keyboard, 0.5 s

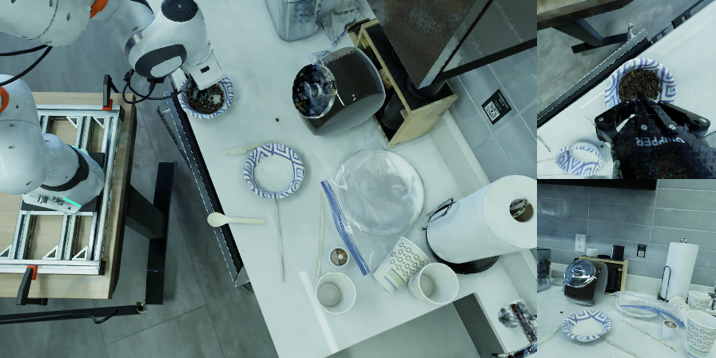R -175 1031 567, 0 100 1, 24 0 97, 5. Camera 1071, 0 95 30, 100 0 0

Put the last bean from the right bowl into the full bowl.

> x5
